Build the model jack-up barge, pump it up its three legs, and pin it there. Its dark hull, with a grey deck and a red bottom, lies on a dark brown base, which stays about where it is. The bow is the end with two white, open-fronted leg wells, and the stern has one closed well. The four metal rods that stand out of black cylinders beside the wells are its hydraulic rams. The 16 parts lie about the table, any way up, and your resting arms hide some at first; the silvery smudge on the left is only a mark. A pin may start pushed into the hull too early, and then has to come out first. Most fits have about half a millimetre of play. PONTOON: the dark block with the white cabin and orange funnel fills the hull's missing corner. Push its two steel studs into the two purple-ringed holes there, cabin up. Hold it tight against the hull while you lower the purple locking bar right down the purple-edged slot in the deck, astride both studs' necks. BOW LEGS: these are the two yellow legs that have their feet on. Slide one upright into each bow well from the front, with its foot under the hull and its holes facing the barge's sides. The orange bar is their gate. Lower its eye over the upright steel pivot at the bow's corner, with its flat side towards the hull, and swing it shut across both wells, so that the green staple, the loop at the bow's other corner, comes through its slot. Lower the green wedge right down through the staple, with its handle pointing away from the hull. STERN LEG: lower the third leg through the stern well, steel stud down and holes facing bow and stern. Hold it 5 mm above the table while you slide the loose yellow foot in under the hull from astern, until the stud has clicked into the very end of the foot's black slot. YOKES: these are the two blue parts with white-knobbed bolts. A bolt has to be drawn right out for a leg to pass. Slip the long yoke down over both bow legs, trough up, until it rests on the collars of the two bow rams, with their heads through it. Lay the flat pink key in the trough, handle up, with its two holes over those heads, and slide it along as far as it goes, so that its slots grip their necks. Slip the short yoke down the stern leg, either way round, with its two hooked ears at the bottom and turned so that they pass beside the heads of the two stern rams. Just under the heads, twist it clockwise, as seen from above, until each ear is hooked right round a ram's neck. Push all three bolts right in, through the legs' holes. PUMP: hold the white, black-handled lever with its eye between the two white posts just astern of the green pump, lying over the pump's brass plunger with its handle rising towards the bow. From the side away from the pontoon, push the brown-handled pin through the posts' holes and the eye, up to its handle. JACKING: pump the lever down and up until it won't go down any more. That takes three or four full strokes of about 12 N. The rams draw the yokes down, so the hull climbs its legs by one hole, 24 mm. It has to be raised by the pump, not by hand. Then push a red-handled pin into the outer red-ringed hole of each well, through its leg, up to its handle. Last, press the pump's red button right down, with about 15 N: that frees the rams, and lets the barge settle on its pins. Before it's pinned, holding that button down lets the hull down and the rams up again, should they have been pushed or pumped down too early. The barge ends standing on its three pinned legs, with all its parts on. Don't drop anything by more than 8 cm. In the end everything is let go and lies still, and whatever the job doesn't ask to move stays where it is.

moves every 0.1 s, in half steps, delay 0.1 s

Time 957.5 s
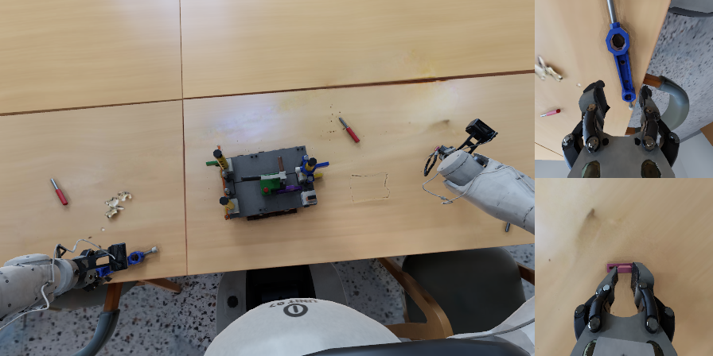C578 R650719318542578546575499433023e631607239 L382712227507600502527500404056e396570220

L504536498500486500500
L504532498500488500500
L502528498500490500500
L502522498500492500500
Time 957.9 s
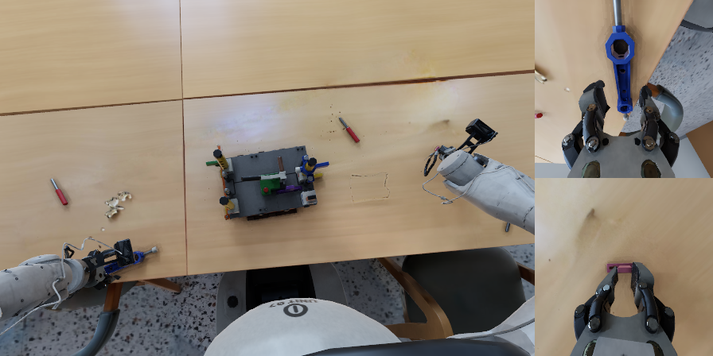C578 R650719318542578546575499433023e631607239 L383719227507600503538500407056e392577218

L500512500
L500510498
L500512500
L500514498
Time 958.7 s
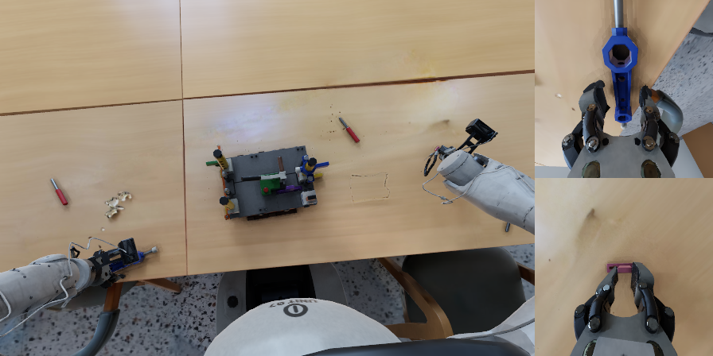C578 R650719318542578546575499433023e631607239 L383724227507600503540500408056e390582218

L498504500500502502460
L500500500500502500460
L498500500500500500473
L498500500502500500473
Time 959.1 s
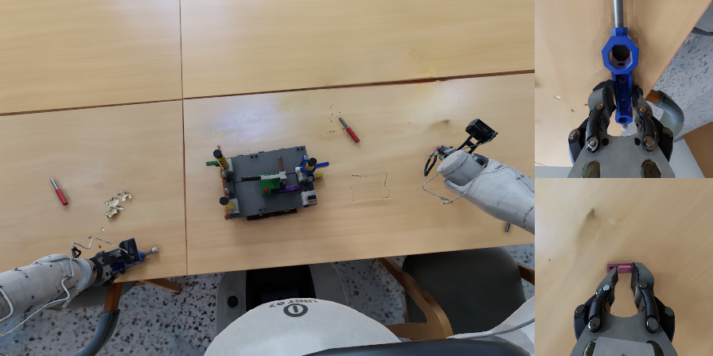C578 R650719318542578546575499433023e631607239 L383725227507600503540500408028e390583218

L498500500500500500473
hold
hold
hold
hold
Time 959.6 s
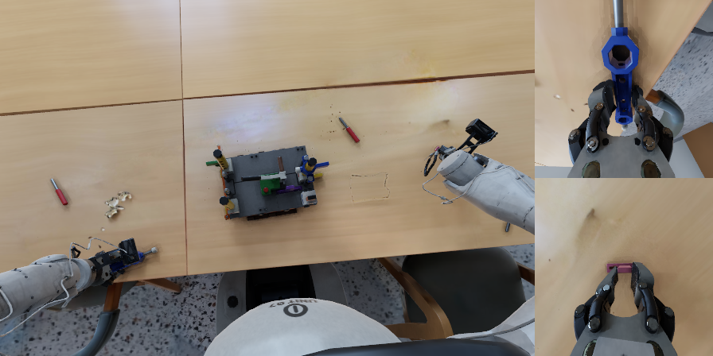C578 R650719318542578546575499433023e631606239 L383725227507600503540500408028e390581218

R498458502 L504456502
R494416503 L506414503
R469422523502488502490 L520418520502512502490
R444452534502476502490 L531444528502524502490
R447474526500478500490 L533464526502522500490
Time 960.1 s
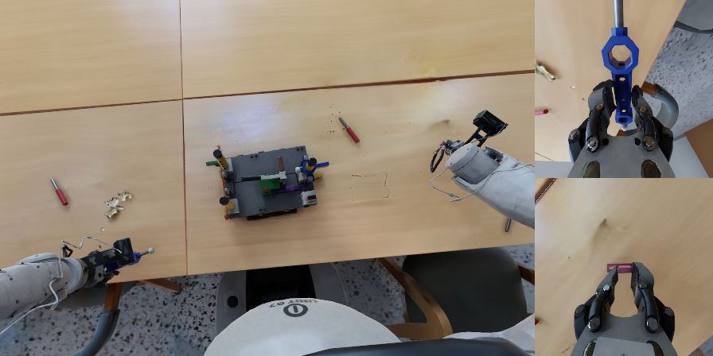C578 R647708319539579548578499438023e634601235 L386712228507600502535500406028e395571219

R445480528502478500490e498494504 L535470526502522500490
R438482531500474500490e495496506 L541470529500526500490
R434484531500476502490 L543470533500526500490
R434486531500476502490 L543472533500524502490
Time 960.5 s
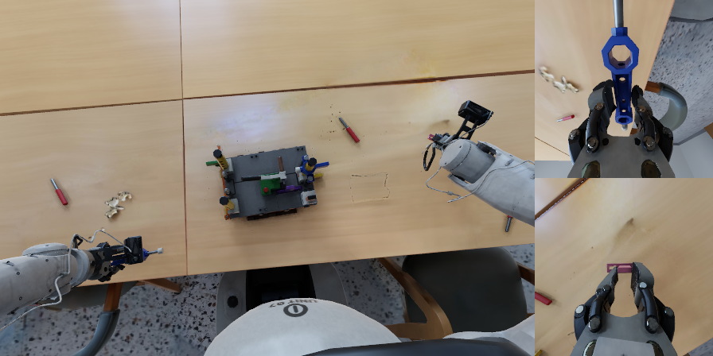C578 R635704325531579554587499451023e633599236 L393706234507600501519500402028e400564222

R432482535500474500490 L545470533502526502490
R436482531500474500490 L543470531502526500490
R437484527500474500490 L543470531500526500490
R435482525500474500490 L547470533500528500490
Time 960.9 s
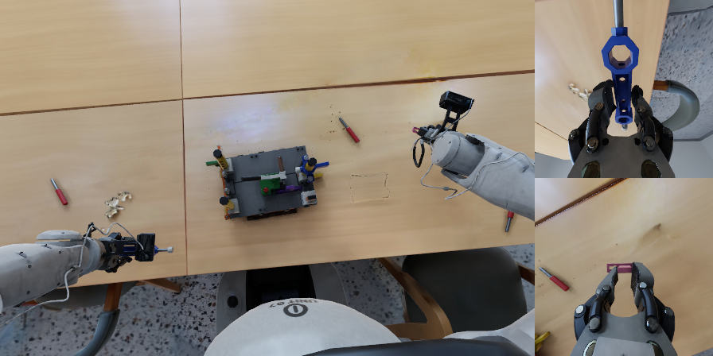C578 R622701331520579558595499468023e630597239 L402701240507600500501500400028e407559225

R435482523500474500490 L545472533500526500490
R434482519500474500490e493496507 L545470531500526500490
R430482514500472500490e493498507 L547468533502528500490
R436486513502476500490 L543472531502524500490
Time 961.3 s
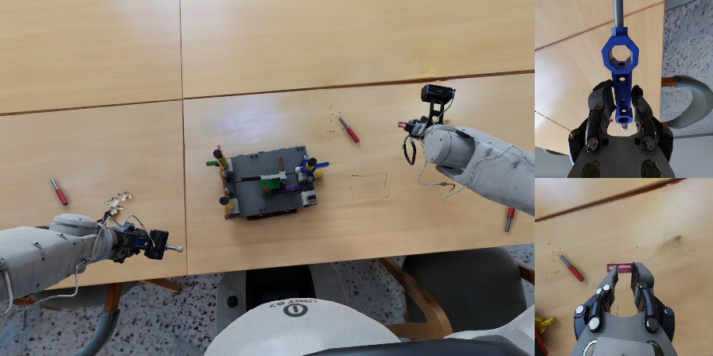C578 R609697335509579561599499486023e627595242 L410695246507600498483500402028e413555227

R439486509500476500490 L543472531500526500490
R431482508500472500490 L547468533500530500490
R439482505500476500490 L541470531502524500490e521482496
R439484501500476500490 L541472531502524500490e517484494
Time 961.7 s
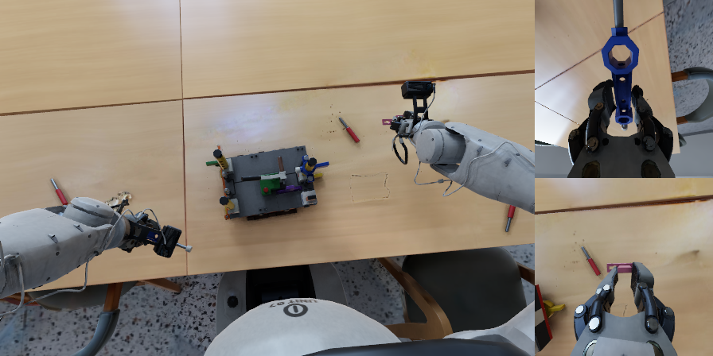C578 R596694337498579562600499504023e625593244 L419689252507600497465500406028e419551228

R434484501500472500490 L547470533500528500490
R437484501500474500490e493500507 L545470533502526500490
R437484501500476498490e493502507 L541470533502526500490
R430484500500474500490 L545468533500528500490
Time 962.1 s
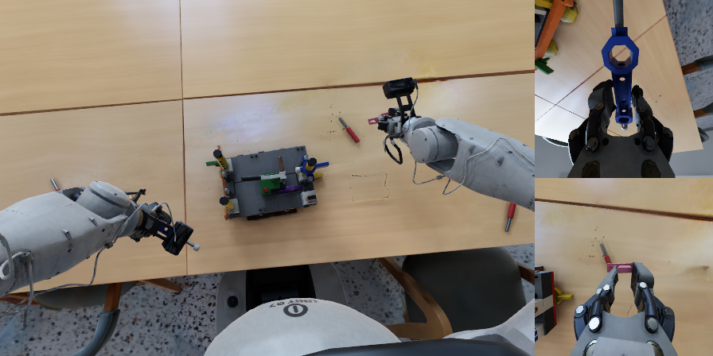C578 R584691337487579560598499522023e623591246 L428684258507600496449500414028e424548228

R434488499500476500490 L541472533502524502490
R437486501500476500490 L540472535502524502490
R430482500500472500490 L545468533502528500490e516492498
R439480505502476500490 L540470535502524500490e510494497
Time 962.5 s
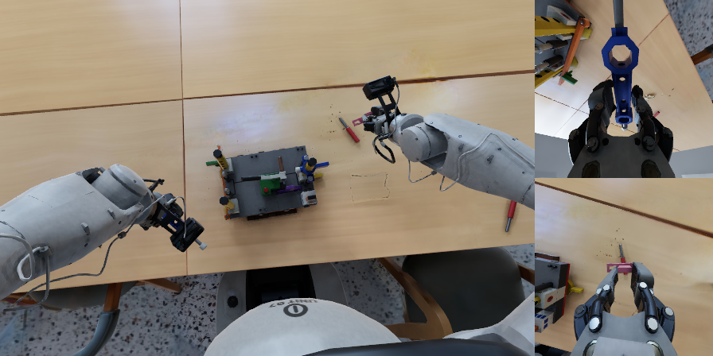C578 R570689337476579556592500540023e620590249 L436679264505600494434499425028e430546228

R439480503502476500490 L545470533502524500490
R434480501500472500490 L546468535502528500490
R439482501500476500490e487504513 L541472533502526500490
R442482500502476498490e489508511 L540472535502524500490
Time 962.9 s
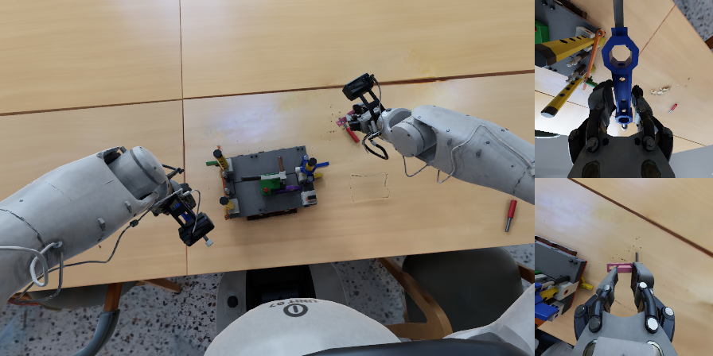C578 R557685336466579551583500556023e616588252 L445673270504600494422500438028e433544229

R435486491500474500490 L546468535500526500490
R439486489500476500490 L543472531502524500490
R441484487500476500490 L539474530502524502490e511502505
R436486483500476500490 L541472531500526502490e513502508
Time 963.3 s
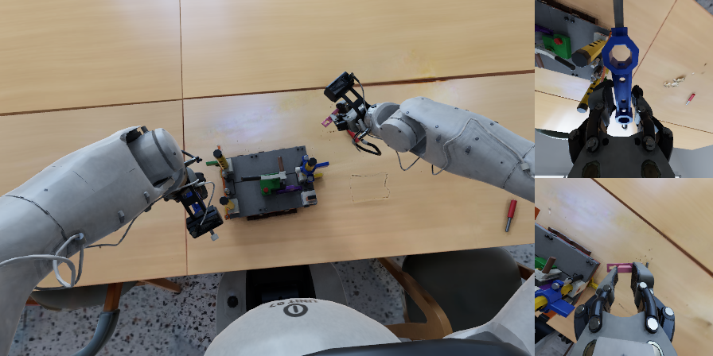C578 R545682334457579545572500570023e613589254 L453667276503600493412499452028e438544230

R434484483500476500490 L545472533502526498490
R436482479500474498490e485504510 L543474531502526500490
R436482477502474498490e487506511 L545472531500526500490
R432484474500476502490 L545474533500524500490
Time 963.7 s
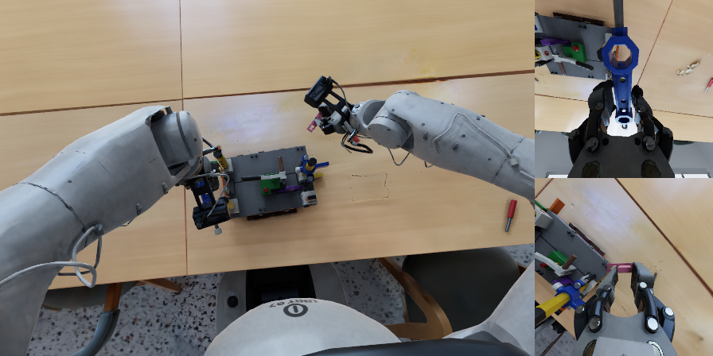C578 R532679330451579536558499581023e609588257 L462661282501600492405499469028e442544231

R433488470500476500490 L531502526502518500490
R435486473500474500490 L520528516502512500490
R441486473500476500490 L513538508500508500490e499526528
R465490486500486500490 L509524505e496518518
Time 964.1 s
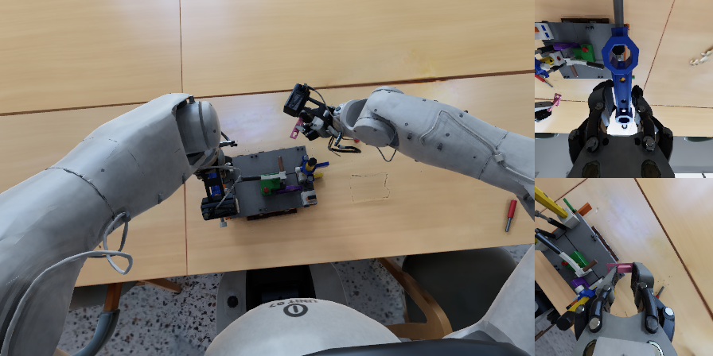C578 R519676324444579527543500590023e604588259 L467663286500600493402499480028e446546234

R471494487500488500490e491510507 L506510503
R471494489500488498490e491510507
R467494486500488500490
R473494491500492500490
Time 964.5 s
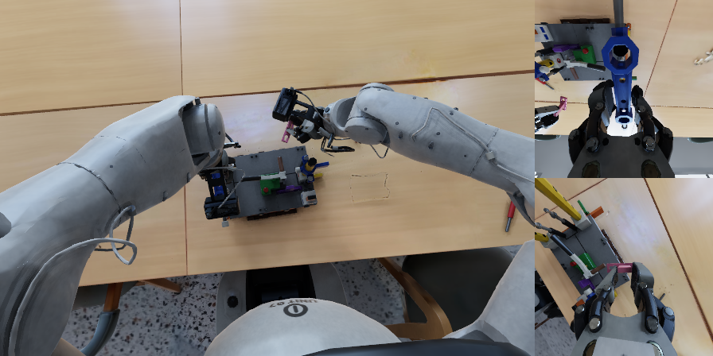C578 R512674321443579521534499594023e601588260 L468665287501600492402499481028e445548236

R481496492500494500490
R483496492500494500490
R487498494500494500490
R488498497
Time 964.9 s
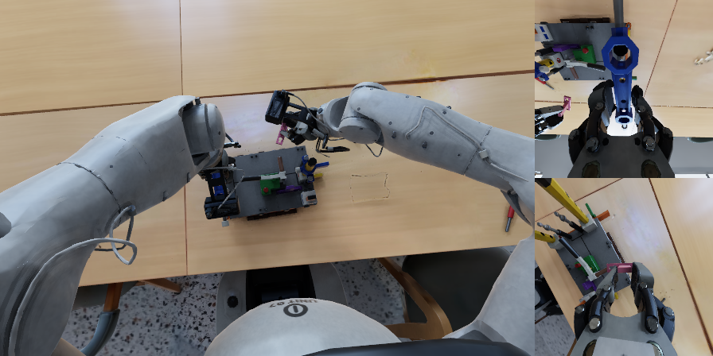C578 R508673320441579519530499595023e599588261 L468665287501600493402499481028e445548236

R488498497500496500490
R489498495500494500490
R491500495
R494500497
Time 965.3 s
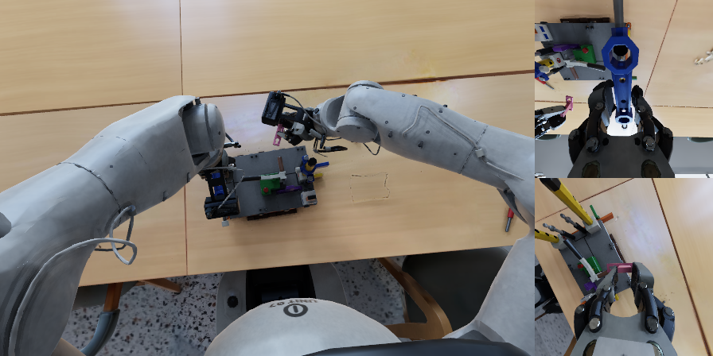C578 R506673319441579517527500596023e598588262 L468665287501600493402499481028e445548236

hold
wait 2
L500504500500502500490
L502508498
L504510498500504500490
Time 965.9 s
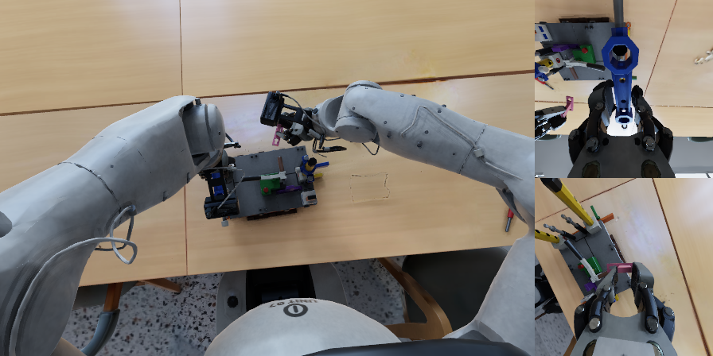C578 R506673319441579517526499596023e598588262 L468665287500600493402499482028e445548237

L504510496
L502510496
L502508496
L502504498
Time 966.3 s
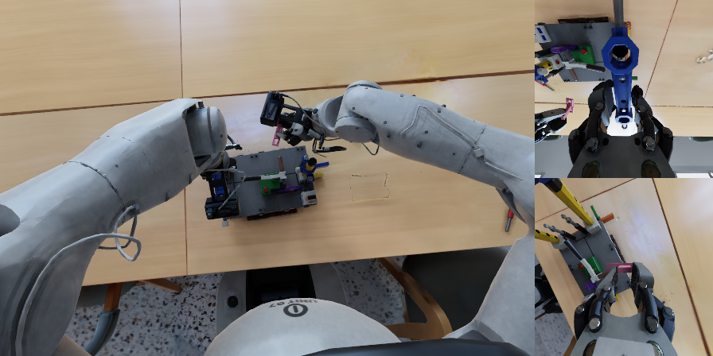C578 R506673319441579517526499596023e598588262 L469667287500600493401499483028e446549237

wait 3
L504502498
L504502496
L504504498
L502504498
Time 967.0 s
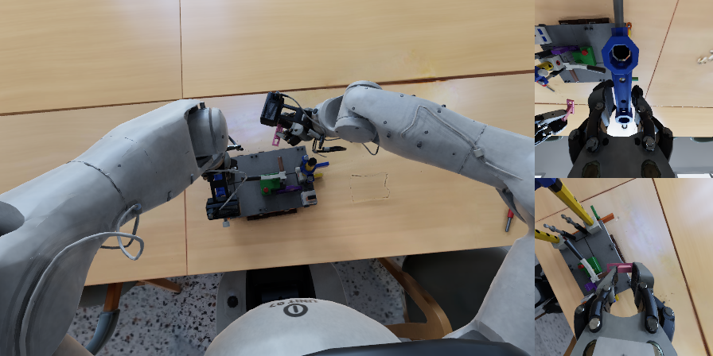C578 R506673318441579517526499596023e598588262 L469668287500600493401499483028e446550238

L502506498
L500506498
L500506498
L500506500
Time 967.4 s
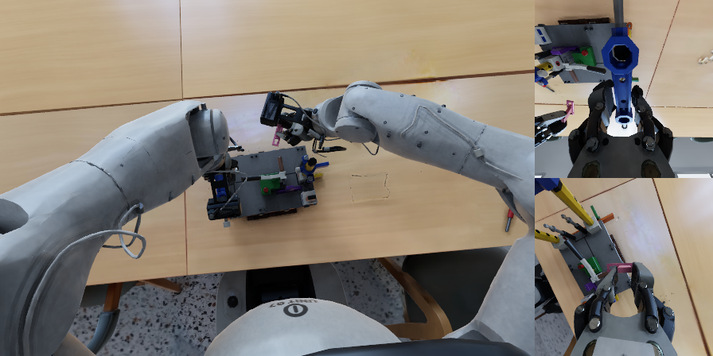C578 R506673318441579517526499596023e598588262 L469668287500600493401499483028e446550238

L500508500
L500508498
L500510498
L500512498
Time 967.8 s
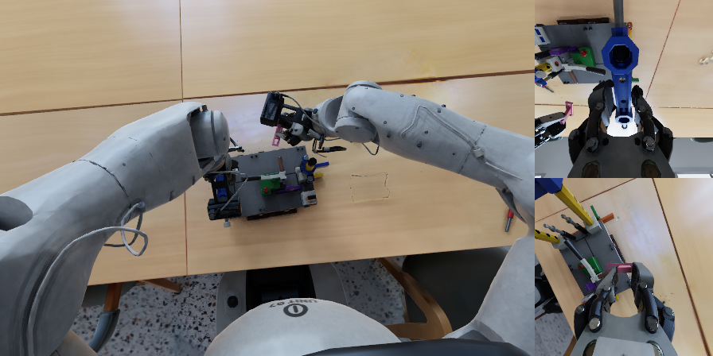C578 R506673318441579517526499596023e598588262 L469670287500600493401499483028e446551239

L500514498
L500510498
L500510500
L500510500
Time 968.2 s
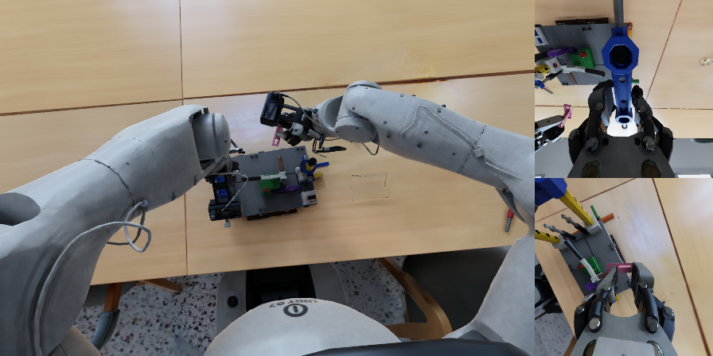C578 R506673318441579517526499596023e598588262 L469672287500600493401499483028e446552240

L500512500
L500508500
L500510498
L500512500
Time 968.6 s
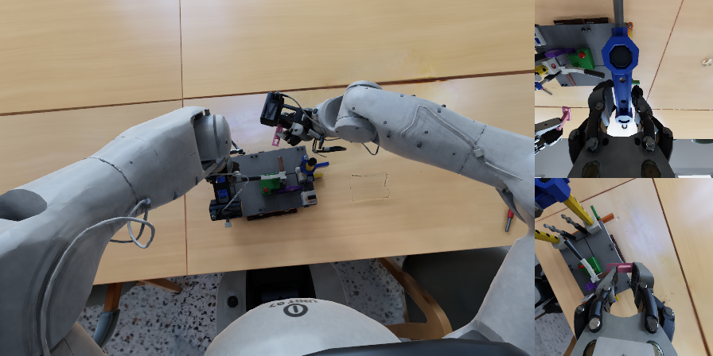C578 R506673318441579517526499596023e598588262 L470674287500600493401499483028e446553241

L498514498
L498508500
L500508500
L500510500
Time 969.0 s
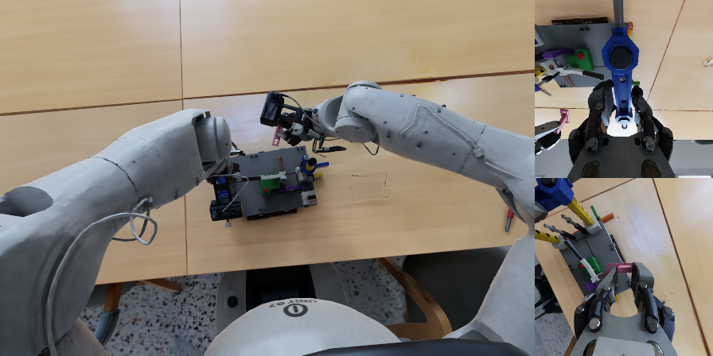C578 R506673318441579517526499596023e598588262 L469676287500600493401499483028e446554242

L500514498
L500510498
L498510500
L500510500
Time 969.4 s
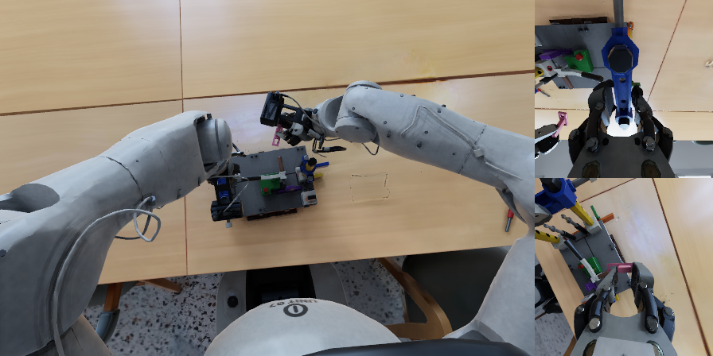C578 R506673318441579517526499596023e598588262 L469678287500600493401499483028e446555242

L500512500
L500508500e491508505
L498510500e489508505
L500510500
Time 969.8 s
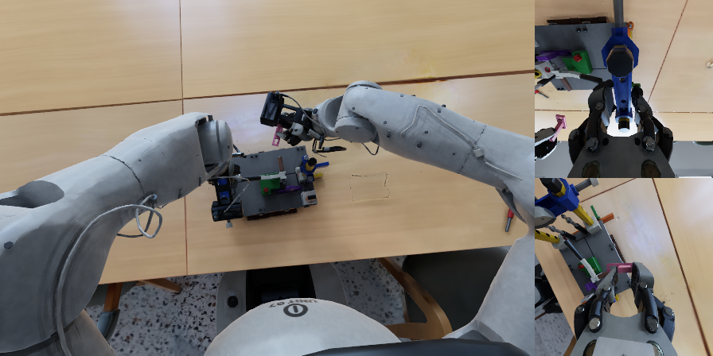C578 R506673318441579517526499596023e598588262 L469680287500600493401499484028e446556243

L500512500
L500508500
L500508500
L500510500
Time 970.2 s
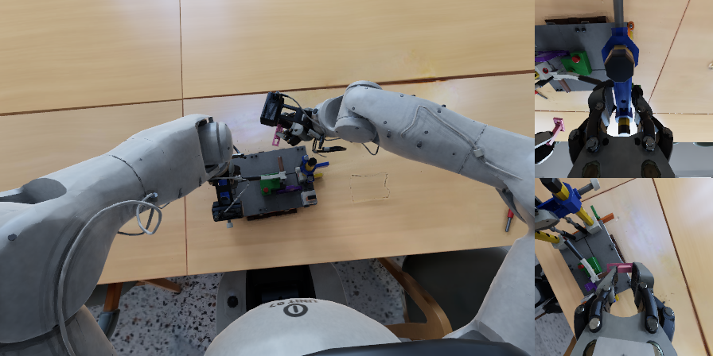C578 R506673318441579517526499596023e598588262 L469681287500600493401499483028e446558244

L500512500
L500508498
L500508500
L500510500
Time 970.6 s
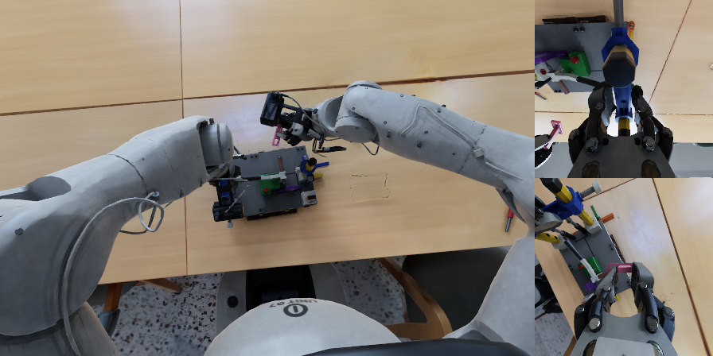C578 R506673318441579517526499596023e598588262 L469683287500600493401499483028e446559245

L500510500
L500510500
L500510500
L500510498
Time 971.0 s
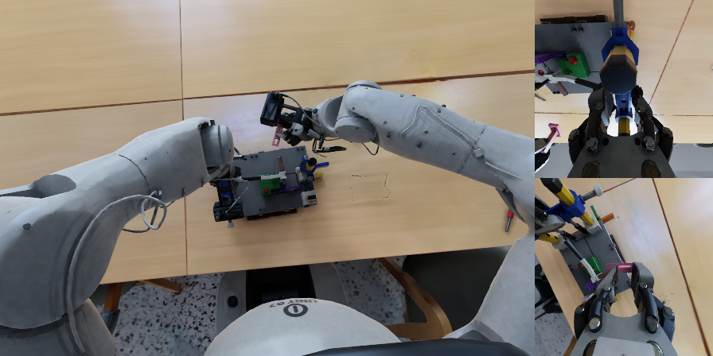C578 R506673318441579517526499596023e598588262 L469685287500600493401499483028e446560246

L500512498
L500512498
L500512498
L500512498
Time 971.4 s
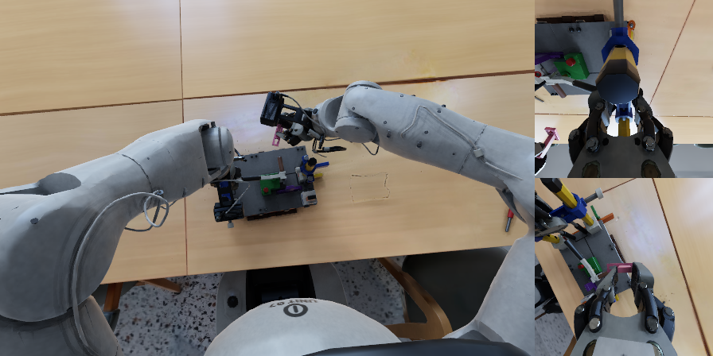C578 R506673318441579517526499596023e598588262 L469687287500600493401499483028e446561247

L500512498
L500512498
L500508498
L500506496
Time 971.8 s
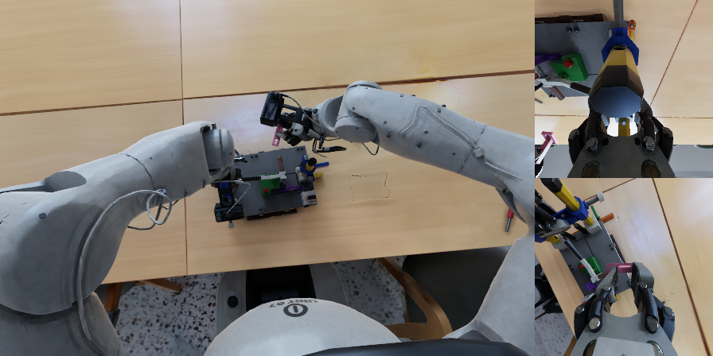C578 R506673318441579517526499596023e598588262 L469689287500600493401499483028e446563248

L500504496
L500504498
L500500500
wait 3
L500500500500500500515
L500500500500500500515
L500500500500500500513
hold
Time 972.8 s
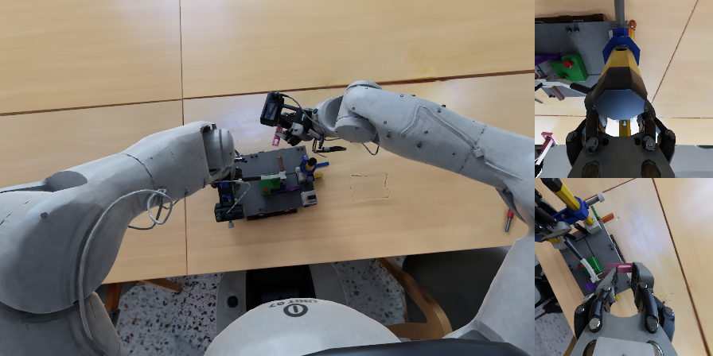C578 R506673318441579517526499596023e598588262 L469689287500600493401499483041e446563248

hold
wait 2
L500454498
L500410496
L499386488502500500460
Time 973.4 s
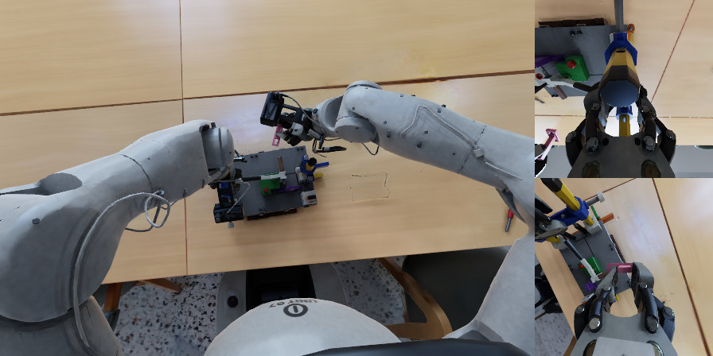C578 R506673318441579517526499596023e598588262 L469684286500600492401499484042e446559245

L499388472500500500460
L500400460498498500472e465440438
L501408456498498498492e460450439
L508444443496500498500
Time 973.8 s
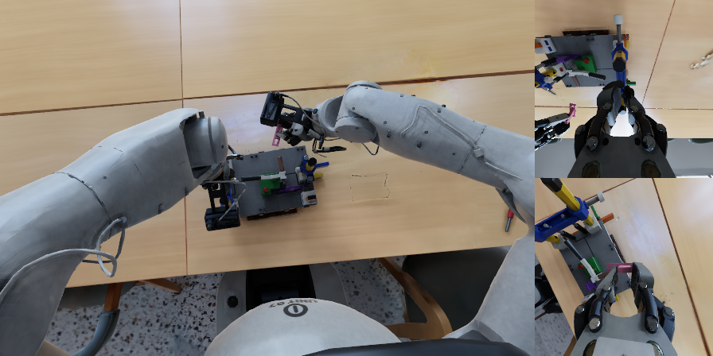C578 R506673318441579517526499596023e598588262 L469664279500600490402498483000e442547234

L509472437
L511508435496502500500
L511528439
L510538443e479510506
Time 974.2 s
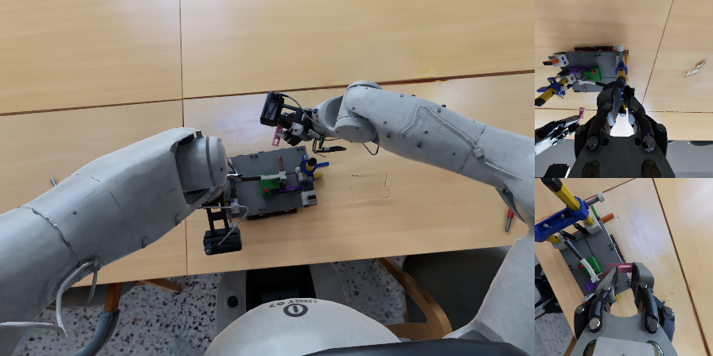C578 R506673318441579517526499596023e598588262 L471660267501599489401499483000e438542227

L511540441496500500500e477514511
L513544439
L511546437496500498500
L507530458
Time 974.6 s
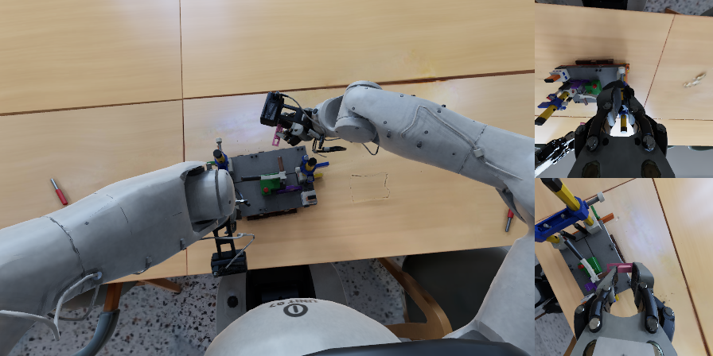C578 R506673318441579517526499596023e598588262 L473669256501599488402499482000e436544229

L508530461496500500500
L511540455
L510544445496502500500
L506530460e494522521
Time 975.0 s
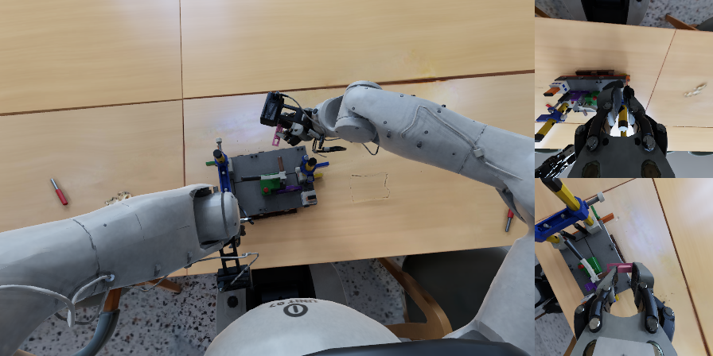C578 R506673318441579517526499596023e598588262 L475676248502599486402499482000e436547233

L504530482e493526523
L503532494
L502532498
L500526500
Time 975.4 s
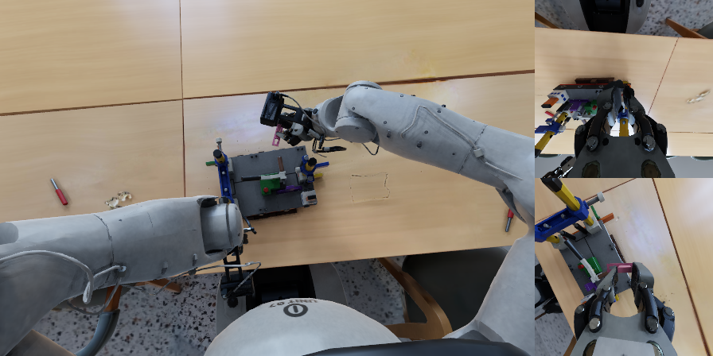C578 R506673318441579517526499596023e598588262 L476682245502599485402499482000e436551237

L498522500
L498518500
L498516500
L500514502
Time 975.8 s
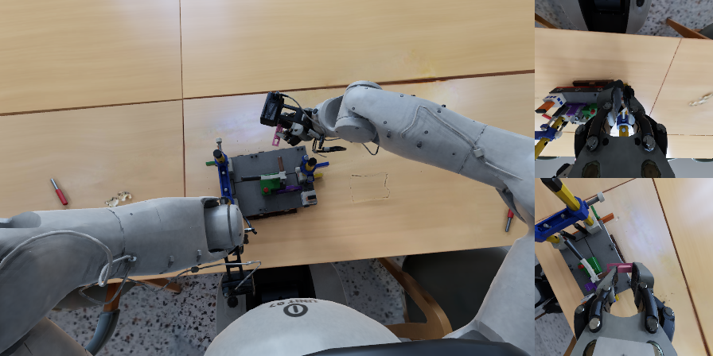C578 R506673318441579517526499596023e598588262 L476686244502599485402499482000e437554240

L500512502
L500512502
L500510500
L498506500
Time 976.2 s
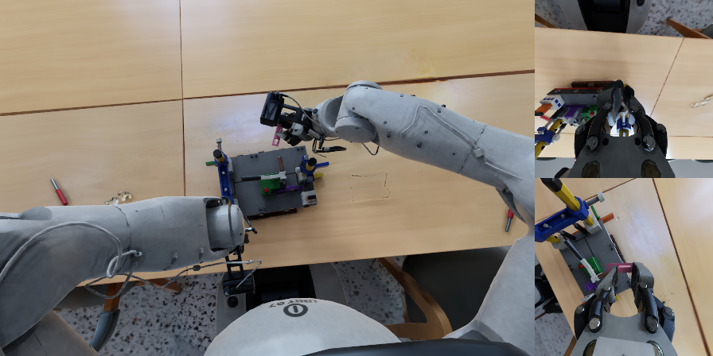C578 R506673318441579517526499596023e598588262 L476689245502599485402499482000e438556242

Le492508503
hold
hold
hold
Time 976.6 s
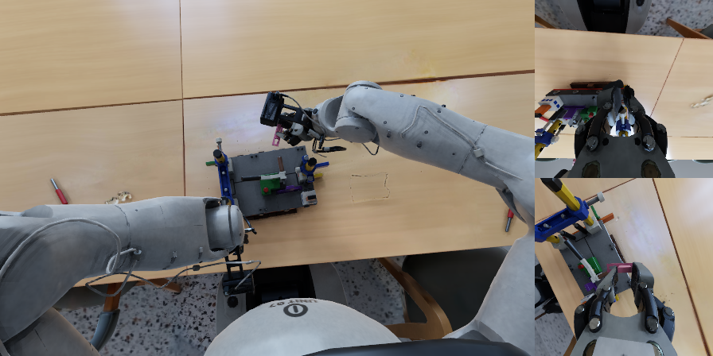C578 R506673318441579517526499596023e598588262 L475689244502599485402499483000e437557242

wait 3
L501500506
L501500510
L501500512
L499500508
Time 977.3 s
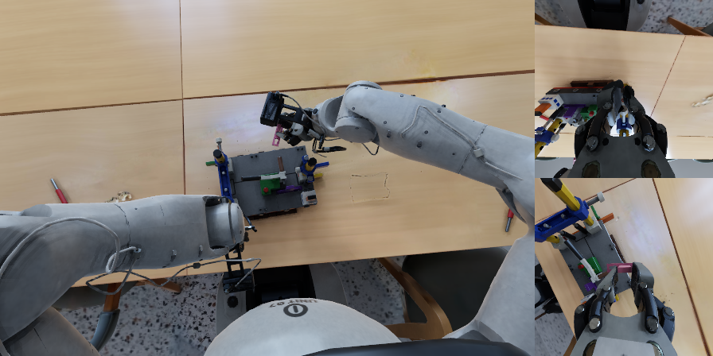C578 R506673318441579517526499596023e598588262 L476689246502599485402500483000e437557242

L499502508
L499502508498502500500
L497502510
L497500508
